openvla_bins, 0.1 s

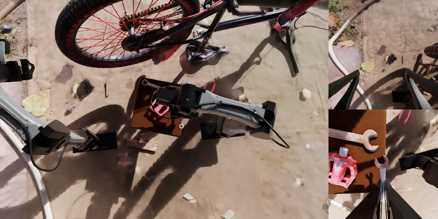R 80 11 881, 4 19 98, 99 15 -7, 8. L -523 -148 769, -6 -35 94, 100 -8 3, 98. Camera 1158, 0 -16 -99

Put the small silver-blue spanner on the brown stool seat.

126 130 132 128 128 128 0 128 128 128 128 128 128 255
